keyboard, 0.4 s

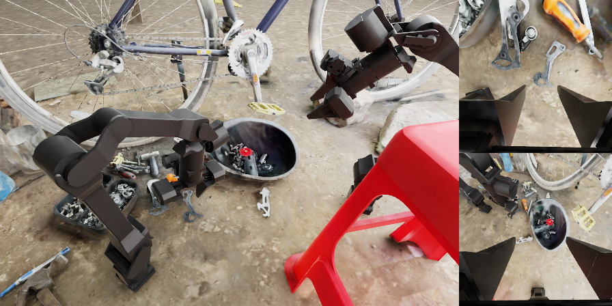R 208 323 557, -64 74 21, 31 0 95, 86. L -108 554 459, -15 99 1, 79 11 60, 54. Camera 632, 0 65 76, 100 0 0

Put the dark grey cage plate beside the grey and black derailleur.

L> r13 s1
